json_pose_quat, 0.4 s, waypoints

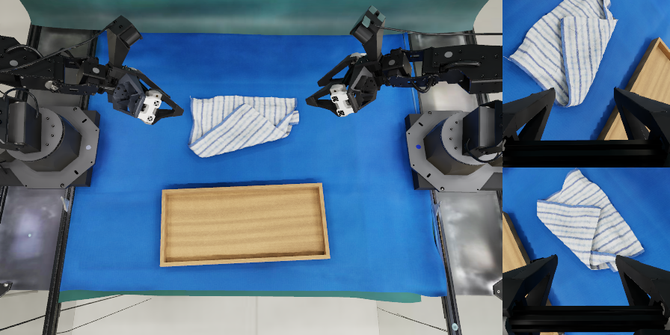R 71 -133 175, 15 74 -65, 81 -47 -34, 60. L 44 168 165, 10 -70 -71, -69 -56 46, 60. Camera -278 8 790, 29 -1 -96, 1 -100 1
{"right": {"position": [0.071, -0.133, 0.175], "rotation": [0.333, -0.818, -0.394, -0.254], "gripper": 0.060}, "left": {"position": [0.044, 0.168, 0.165], "rotation": [0.335, 0.865, -0.324, 0.185], "gripper": 0.060}}

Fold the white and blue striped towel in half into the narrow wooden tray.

{"right": {"position": [0.103, -0.112, 0.115], "rotation": [0.211, -0.932, -0.266, -0.128], "gripper": 0.055}, "left": {"position": [0.062, 0.160, 0.108], "rotation": [0.210, 0.963, -0.153, 0.078], "gripper": 0.055}}
